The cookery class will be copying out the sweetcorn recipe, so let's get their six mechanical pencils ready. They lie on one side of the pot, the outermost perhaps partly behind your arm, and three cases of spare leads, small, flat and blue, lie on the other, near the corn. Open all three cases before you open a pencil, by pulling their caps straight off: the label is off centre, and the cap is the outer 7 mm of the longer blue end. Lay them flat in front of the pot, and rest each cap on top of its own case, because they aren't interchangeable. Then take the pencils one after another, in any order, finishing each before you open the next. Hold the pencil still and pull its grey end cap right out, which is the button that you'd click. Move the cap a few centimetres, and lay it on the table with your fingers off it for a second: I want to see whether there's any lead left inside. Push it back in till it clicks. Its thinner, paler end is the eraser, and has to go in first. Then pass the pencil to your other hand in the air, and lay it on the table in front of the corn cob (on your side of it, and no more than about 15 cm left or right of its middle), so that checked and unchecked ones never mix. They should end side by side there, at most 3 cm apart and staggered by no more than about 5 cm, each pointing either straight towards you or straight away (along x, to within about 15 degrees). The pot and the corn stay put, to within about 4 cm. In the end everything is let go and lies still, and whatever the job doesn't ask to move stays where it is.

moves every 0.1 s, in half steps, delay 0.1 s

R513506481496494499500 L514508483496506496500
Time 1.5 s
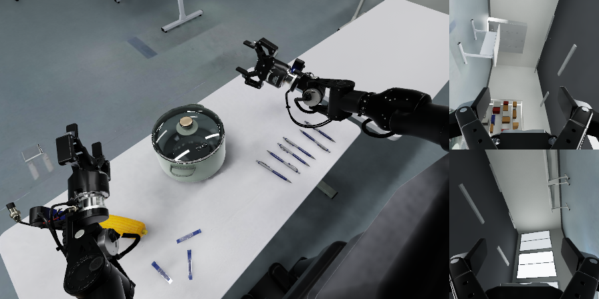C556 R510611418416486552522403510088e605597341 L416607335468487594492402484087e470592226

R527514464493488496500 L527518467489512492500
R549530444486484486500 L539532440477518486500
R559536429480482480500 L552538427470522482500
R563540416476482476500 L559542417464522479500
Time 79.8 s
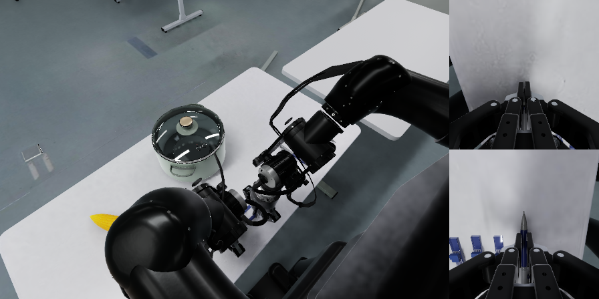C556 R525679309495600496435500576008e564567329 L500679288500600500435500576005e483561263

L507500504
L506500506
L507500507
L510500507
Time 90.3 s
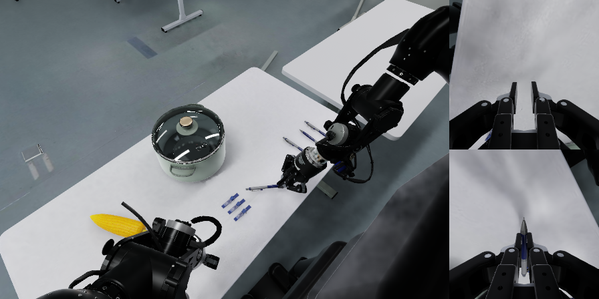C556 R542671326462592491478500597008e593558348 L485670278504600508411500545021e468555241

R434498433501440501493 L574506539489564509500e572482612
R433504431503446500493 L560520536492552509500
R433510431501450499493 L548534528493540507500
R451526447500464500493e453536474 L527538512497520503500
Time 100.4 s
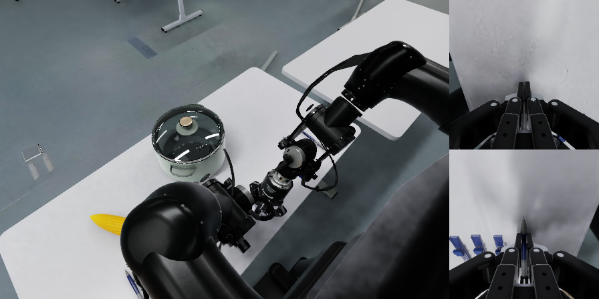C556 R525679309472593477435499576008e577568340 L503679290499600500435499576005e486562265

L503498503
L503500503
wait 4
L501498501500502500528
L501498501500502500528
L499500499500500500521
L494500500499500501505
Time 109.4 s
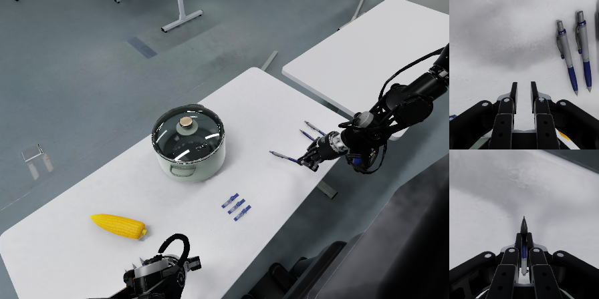C556 R561671347463592513533500594008e621563350 L471670272497598522401500484021e462557224

R426496430500438500493 L558500532486570500500
R427496431501438501493 L557500531486570503500
R429498430501438501493 L558500532486570506500
R429498427500436500493 L563500533486570506500
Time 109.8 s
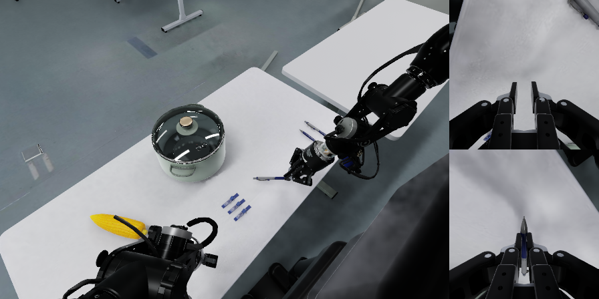C556 R548671333461592496489500599008e609563351 L483670278503599511406499534021e467555239

R427498426500438500493 L567504532487566507500e559484603
R424498426501440499493 L568508533489564509500e572484604
R423500422501446499493 L555522529492552509500
R419502420501450501493e415520470 L543534522494538506500
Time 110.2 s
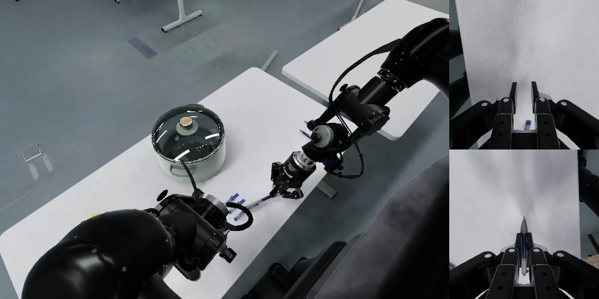C556 R534671318467592480450500586008e593565348 L495671285501600502429499570021e476555255

R440522438501464501493e436534471 L524538507494520503500
R461542457500478500493 L511536500497506500500
R486540475499488499493 L503522497
R494528486 L503508497
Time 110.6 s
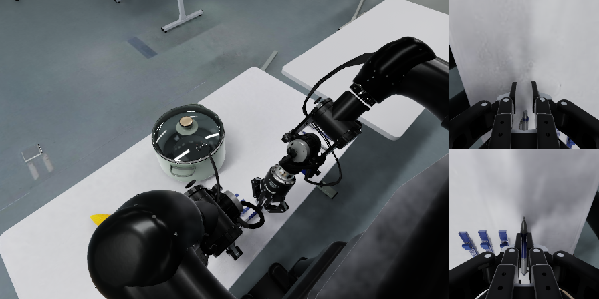C556 R526676310471592476435499576008e582569344 L498677286500600500435500576021e481558261

R499514496
R497504497
hold
hold
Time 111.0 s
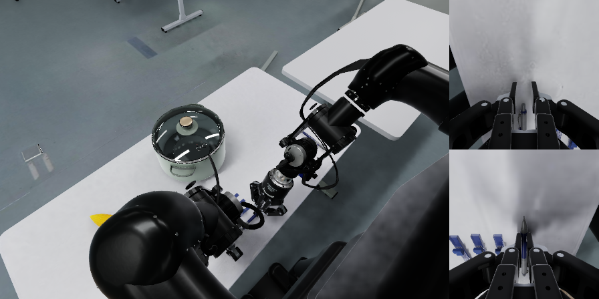C556 R525679309471592475434500575008e581571342 L498677286500600500435500576021e482560262

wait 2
L514510511
L530518521
L534514522
L530506521
L516502513
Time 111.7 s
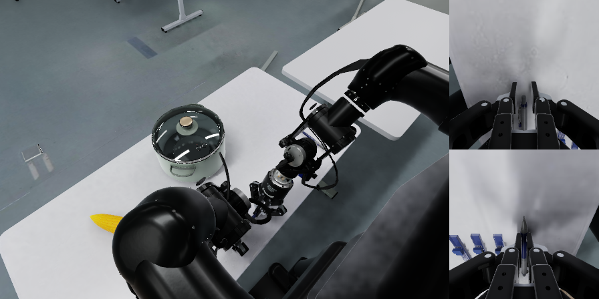C556 R525679309471592475434500575008e581572342 L503680290499600500435499576021e484562264

L509500503
L503500497500500500479
L501500499500500500479
L503498497500500500489
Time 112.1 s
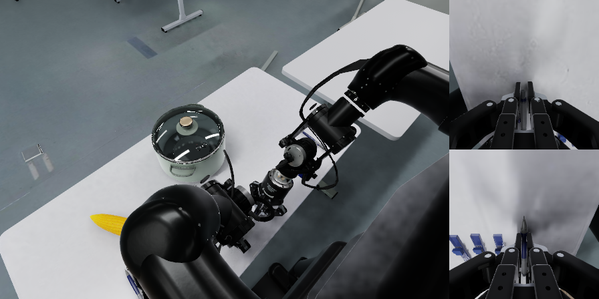C556 R525679309471592475434500575008e581572342 L504680291499600500435499576005e485563265

L501498499
hold
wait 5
L489500492
L477500480
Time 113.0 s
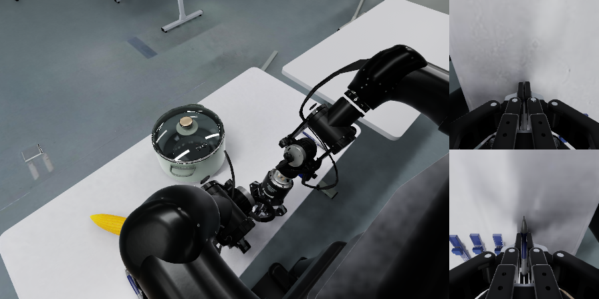C556 R525679309471592474434500575008e581572342 L504680290500600501435499576005e484562264

L467498473
L464498471
L469500475
L472502478
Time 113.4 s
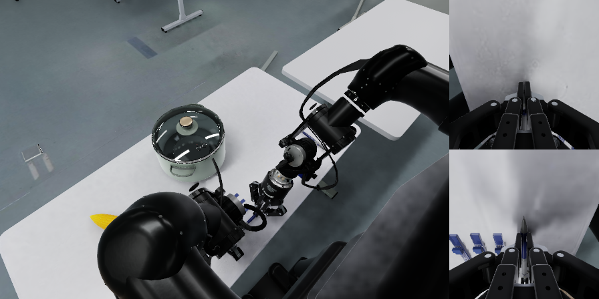C556 R525679309471592475434500575008e581572342 L498680285500600500435500576005e481561261

R500500500501500499493 L480504486
R500500500503500497493e503506500 L484504490
R500500497e503506500 L494504494
R503502497 L497502494
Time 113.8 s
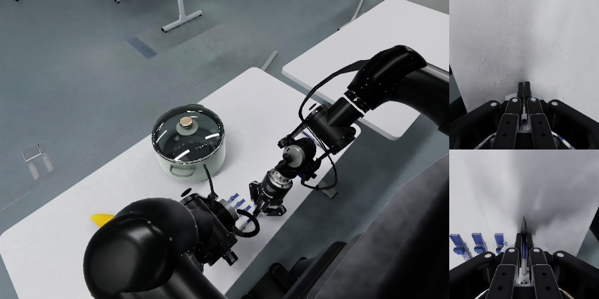C556 R525679309472593476434499575008e581572342 L495680283500600501435499576005e479560260

L499502496
L497502497
L496502499
L496502499
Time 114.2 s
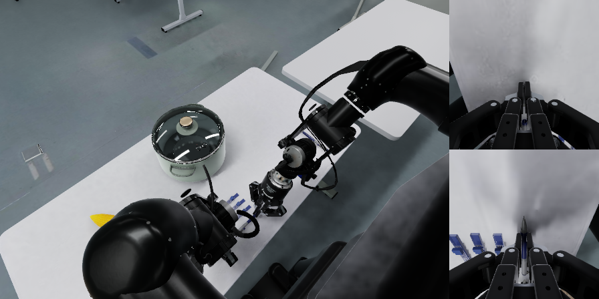C556 R525679309472593476434500575008e581572342 L495680283500600500435499576005e479560260

L499502499500500500517
L497502500500500500517
L499500501500500500513
hold
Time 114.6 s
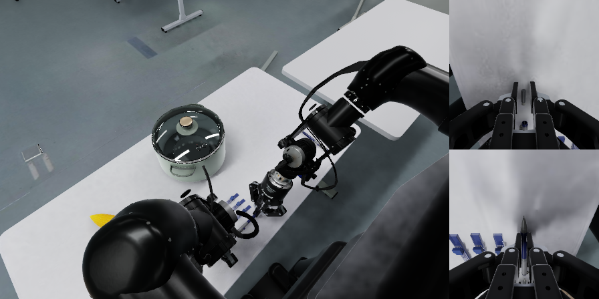C556 R525679309472593476434499575008e581572342 L495680283500600501435499576020e479561259

hold
hold
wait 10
L500500500500500500480
L500500500500500500480
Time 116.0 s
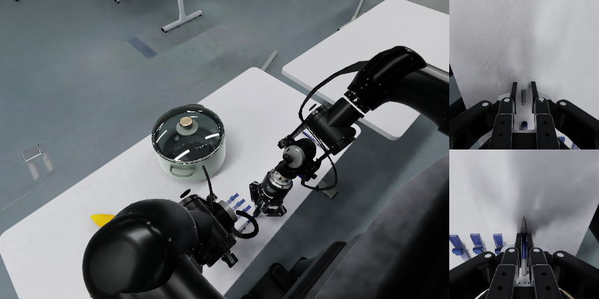C556 R525679309472593476434500575008e581572342 L495680283500600500435500576010e479561259

L500500500500500500490
hold
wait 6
L511498508
L523494520
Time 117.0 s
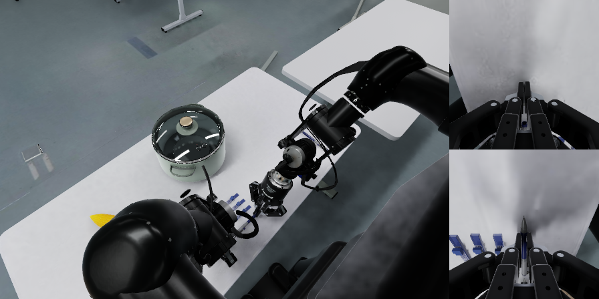C556 R525679309472593476434500575008e581572342 L495680283500600500435500576005e480561260

L526496522
L521498518
L516500513
L510500510
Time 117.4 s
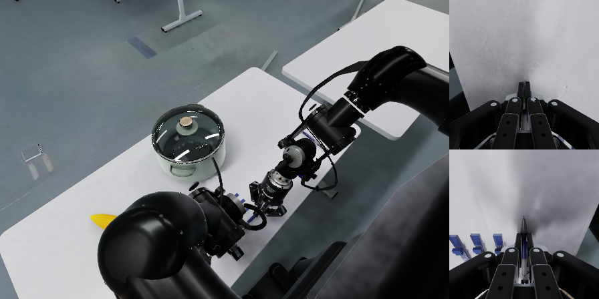C556 R525679309472593476434500575008e581572342 L500679287500600500435500576005e482561262

L504500504
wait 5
L503500503
L504500504
L506500506
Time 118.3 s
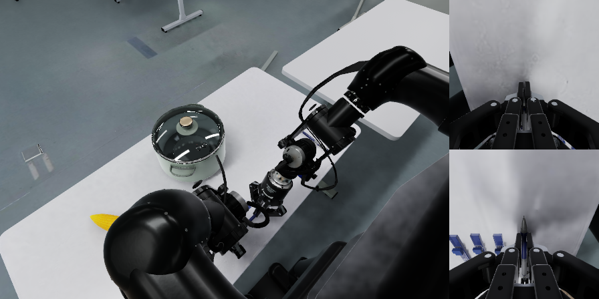C556 R525679309472593476434500575008e581572342 L501679288500600500435500576005e483561263

L506500506
L507500507
L509500508
L513500510
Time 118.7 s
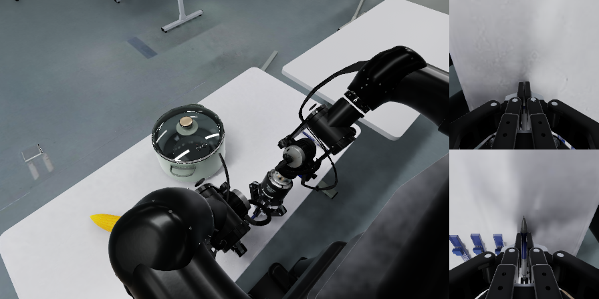C556 R525679309472593476434500575008e581572342 L502679289499600500435499576005e484562263

L513500507
L510500507
L513500510
L511500511
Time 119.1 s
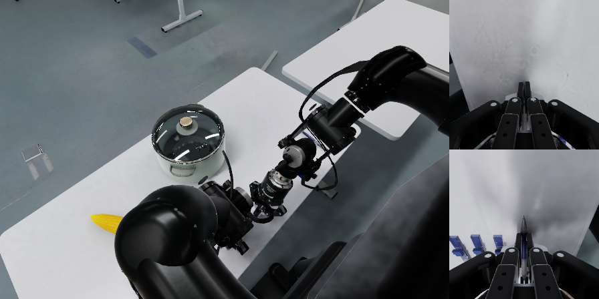C556 R526679309472593476434500575008e581572342 L502679289498600499435499576005e485562264

L513500510
L511500508
L511500508
L511500508
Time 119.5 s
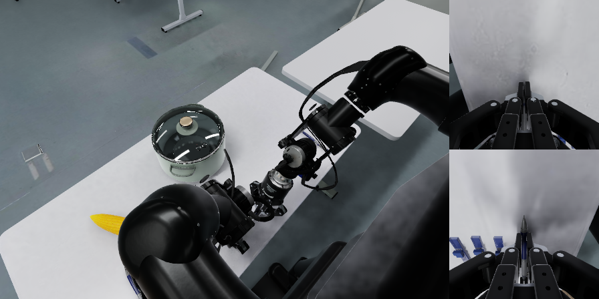C556 R526679309472593476434500575008e581572342 L503679290499600500435499576005e485562265

hold
hold
L501500501500498500528
L501500501500498500528
L500500500500500500522
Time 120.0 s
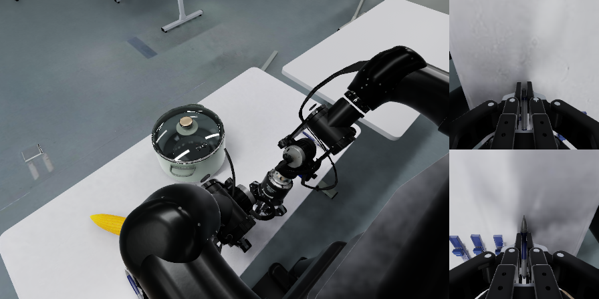C556 R525679309472593476434500575008e581572342 L504679291500600500435500576018e485562265

L497500497500500500505
hold
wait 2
R500480500 L497480497504500496500
R500462500 L497460497508500489500
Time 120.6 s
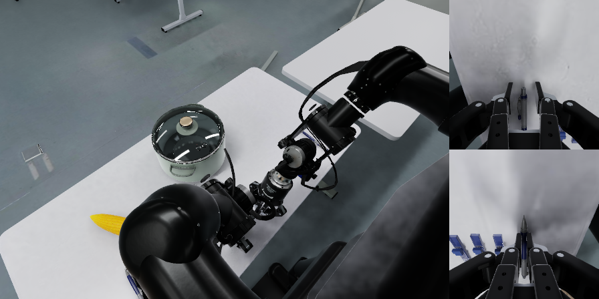C556 R526678308473593475434500575008e581571343 L505678290501600501435500576031e483560263

R486452497 L504442510518500481500
R476452490 L516434518524498473500
R474464486 L529454531524498473500
R479478485 L537476539521498476500
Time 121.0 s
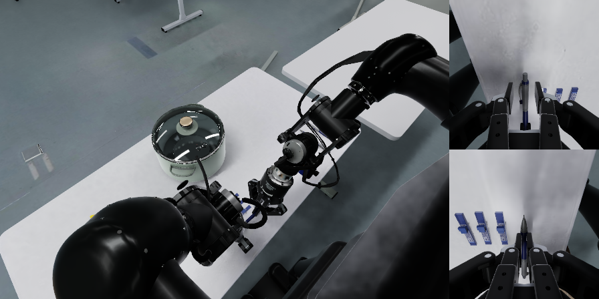C556 R522669306472593476434500575008e581567343 L508668294517597516435499576031e477555256

R489492492 L537498528514500483500
R494498497 L523510517508500491500
Re491488494 L510508510
Re491488494 L507502504
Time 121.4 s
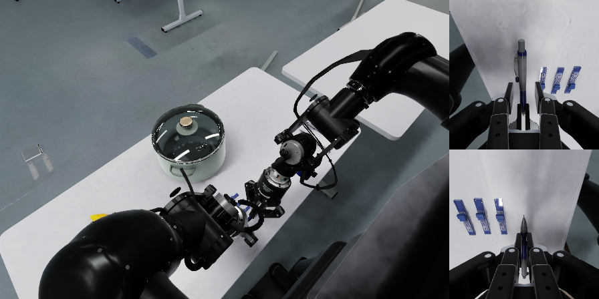C556 R521668304472593475434501575008e579565342 L513668298525594522435499576031e475557254

R496498504 L501500504500500500469
R497498503 L503500503500500500469
L503500503500500500481
L501500501500500500493
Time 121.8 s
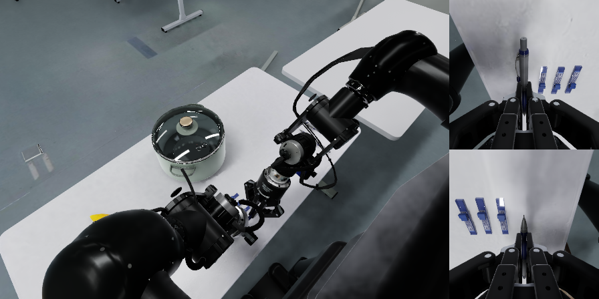C556 R520668305472593476434500575008e578564341 L513668298525594522435499576008e475557255

L501498501500500500493
L501498501500500500493
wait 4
R500500500500500500517
R500500500500500500517
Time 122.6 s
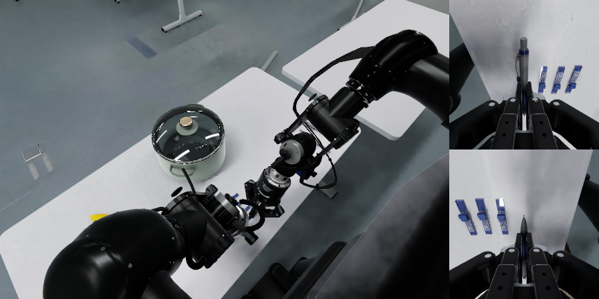C556 R521668305472593476434500575010e578564341 L513668298525594522434499576008e475557255

R500500500500500500513
hold
hold
hold
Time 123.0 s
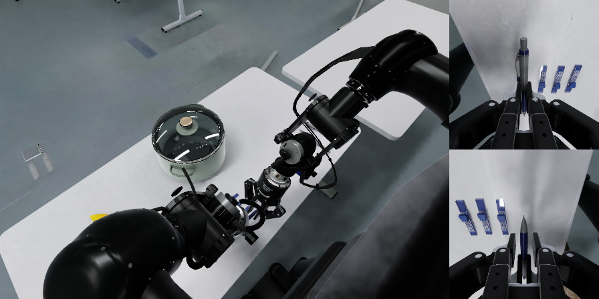C556 R521668305472593476434500575023e579563342 L513668298525594523434499576008e474557253

hold
R514486514 L480502483
R530472529 L459502468
R550474563504488499500 L426502453500478500493
R564482586506476497500 L410502449500456500493
R566492601507466496507 L408504446499440499493
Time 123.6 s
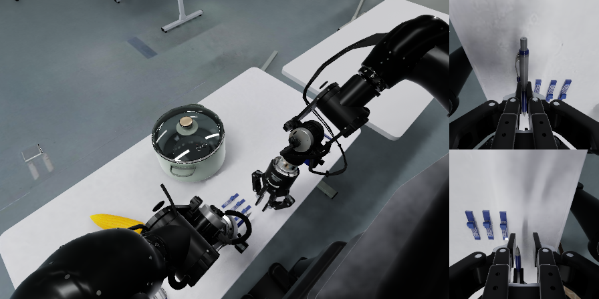C556 R531664314476594474426500568023e585558345 L501668291522594526425499566008e470556246

R562500603507460496507 L413504451499432499493
R559504600508454497500 L418504453500428500493
R557506596510450496500 L422504457500426500493e475516420
R557506593510448496500 L426504458499426499493e481520425
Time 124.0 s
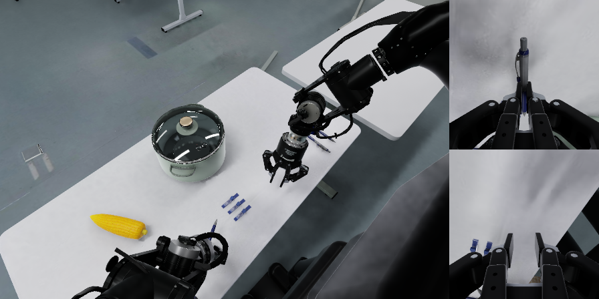C556 R544665334488596473408499538029e589554346 L484669282506594534402499521008e463556231

R557506590511448497500 L425504457499424499493
R559508586511448497500e484496493 L425504457500426500493
R559508586513446498500e480498492 L423504455500428500493
R550504586513442501500 L420510455500432500493
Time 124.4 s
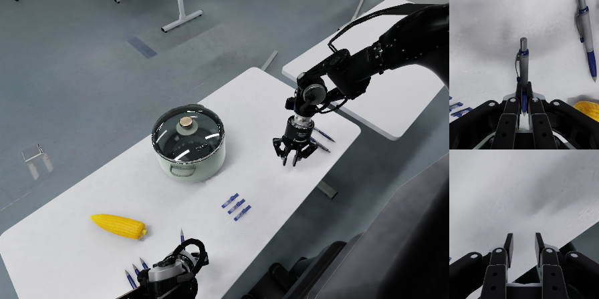C556 R556666352500598479400499498029e589555346 L470669274489594532405500467008e461559220

R553506583510444501500 L418514456500436500493
R562510586510450501500 L437534467499452501493
R563512587509452503500 L460550478499468501493
R567512591509456503500 L486546489500486500493
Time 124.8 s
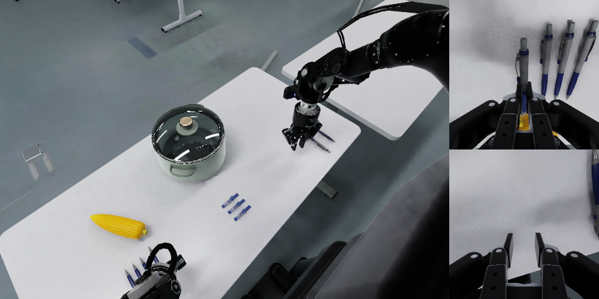C556 R567667370505599487409499458029e591558347 L457675268478594526423500436008e461563216

R570512591507458504500 L497534494
R563516579506468503500 L500518497
R559522569504478501500 L500508497
R537530539500490500500
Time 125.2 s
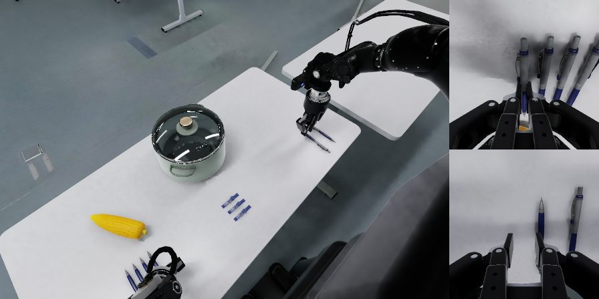C556 R579670387505600494424499436029e596566349 L457679267477594526424500435008e461567218

R519536515
R506526500
R506512497
hold
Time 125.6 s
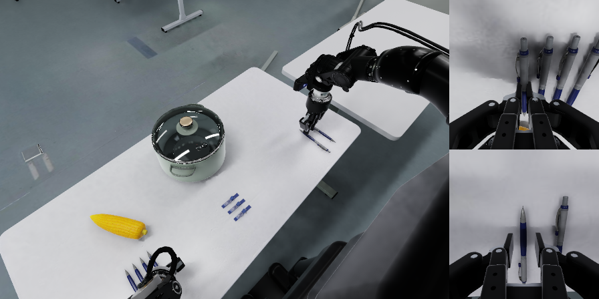C556 R581674389505600493424499435029e596574348 L456679267477594526424500435008e461567218

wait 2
R500512500 L500500500500500500514
R500526500 L500500500500500500506
R500530497
R501528496
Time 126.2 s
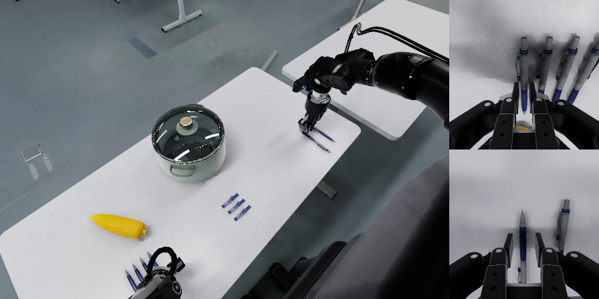C556 R581677389505600493424499435029e595578347 L456679267477594526424500435014e461566218

R503518497 L500480500
R503512497e500508497 L500462500
R501504499500500500470 L497458500
R500504497500500500470e500492503 L499466501
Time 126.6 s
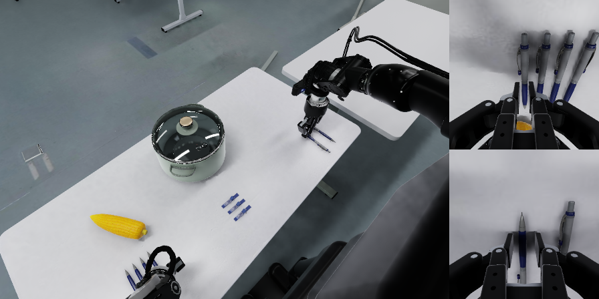C556 R581679389505600493424500435023e595583346 L457675267478594526424500435014e461564216

R499500499500500500483 L499480501
R500500500500500500492 L499492501
R500502500500500500492
R500500500500500500492
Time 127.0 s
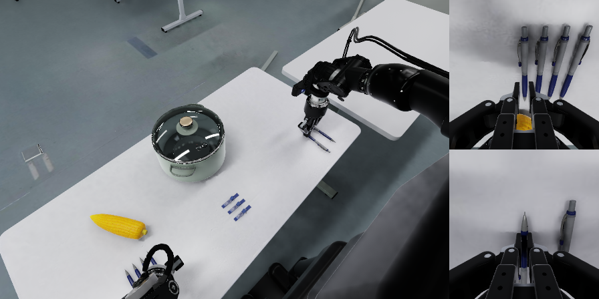C556 R581680389505600493424500435008e595582346 L457672267477594526424500435014e461562215

hold
hold
hold
hold
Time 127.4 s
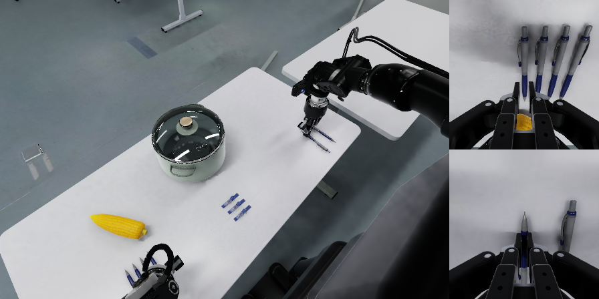C556 R581680389505600493424500435008e595579347 L457672267477594526424500435014e461561216

R497476497500504500492 L516492507499504499500
R494452492501506501492 L533484515496510499500
R464448462503518503492 L555488526493536496500
R441458434503532503492 L570494535490558493500
R430476406499542501492 L570498532487570493508
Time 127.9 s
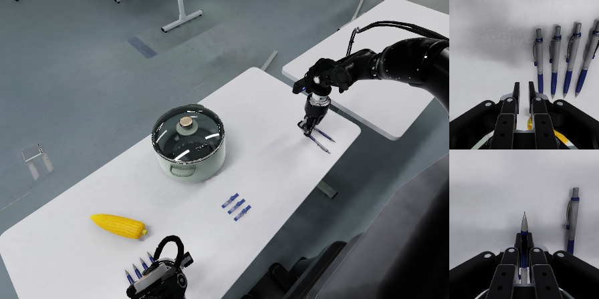C556 R576673381504600493416500446008e596567349 L467670271486596525411499455014e461560220

R430484403500546500492 L564500532486574494508
R433492406500548500492 L558500529483576497506
R434494407500550500492 L558500529483578500500
R436496409500552500492 L558500529483578503500
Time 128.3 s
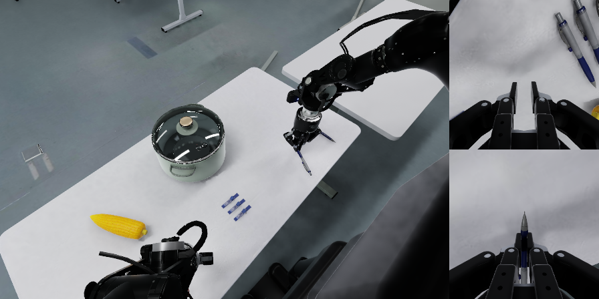C556 R562672362501600493402500482009e592557348 L479670277502599517400500509021e464557232

R437498407500552500492e450478479 L560502531482578504500
R438498409500552500492e445482474 L564504532485578507500e556478611
R436496412503550500492 L567506532486576509500e570478614
R434498407501550501492 L557518528487564510500
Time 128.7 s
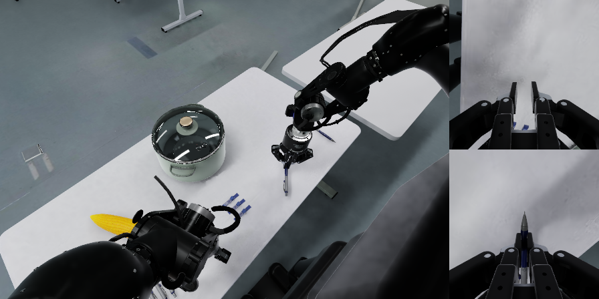C556 R549671344498600494403499524009e584555344 L492670283503600504420501560021e472556250

R438500406500550500492 L548532525492550509500
R438502406499548499492 L527538510496526504500
R438504403499546499492 L511538500499508501500
R437506399500542500492 L501524496e511514511
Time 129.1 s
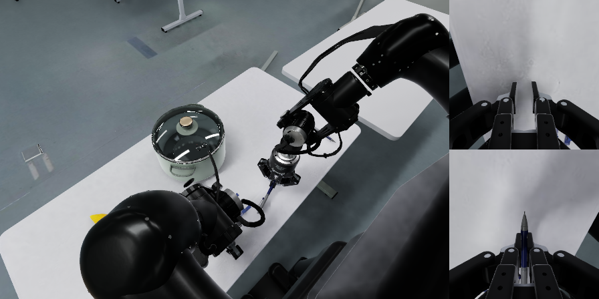C556 R536671326496600495419499559009e576559339 L498676286500600500435500576021e481558261

R437510399500538500492e440534455 L503510497e510502510
R454528421499526499492e444534451
R466542447500514500492
R484540473500508500492
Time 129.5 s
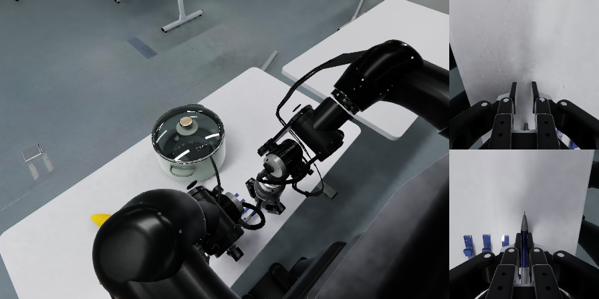C556 R526676311495600497434499575009e568565333 L498678285500600500435500576021e482559262

R497532486
R497516497e486502483
R497506497e487492487
hold
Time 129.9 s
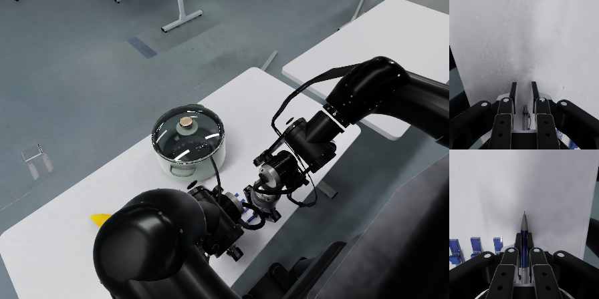C556 R525680309495600496434500576009e565569330 L498678286500600500435500576021e482559262

hold
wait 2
L513508513
L527514524
L536512524
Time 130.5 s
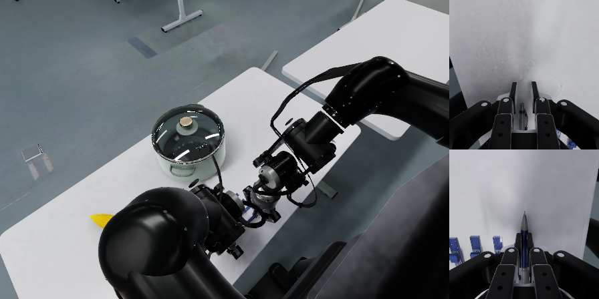C556 R525680309495600496434499575009e565568330 L500679288499600500435499576021e483560263

L531508520
L518504510
L508502500
L503500497499500499478
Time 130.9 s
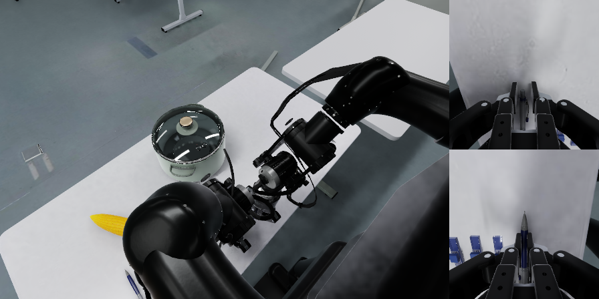C556 R525680309495600496434499575009e565568329 L503680291499600500435499576021e486562265

L503500497499500499478
L501500499499500499489
hold
hold
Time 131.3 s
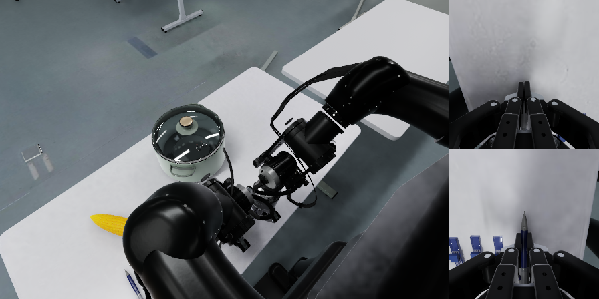C556 R525680309495600496434499575009e565568329 L504680291500600500435500576005e486562265

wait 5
L489500489
L477500480
L467498471
L466496472
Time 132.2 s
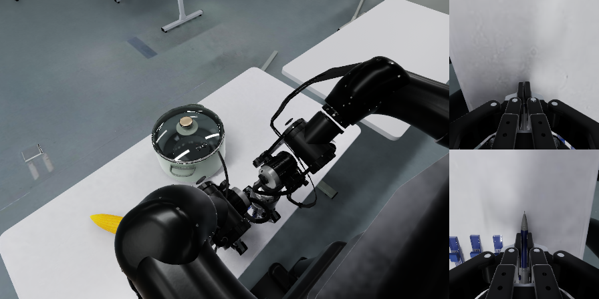C556 R525680309495600496434499575009e565568329 L501680287501600499435501576005e484561263

L467498476
L472500480
R501500501501500499492 L480502486
R501500501504500496492 L484502490
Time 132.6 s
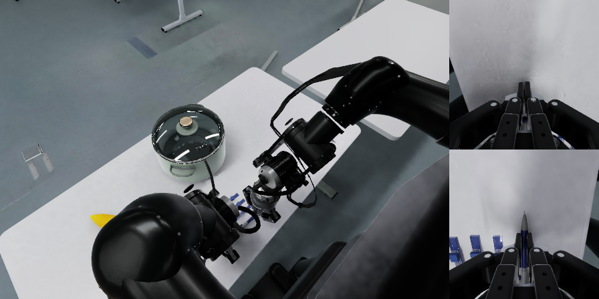C556 R525680309495600497434499575009e565569329 L496680284500600499435501576005e481560261

L491502494
R501502496 L496500496
hold
hold
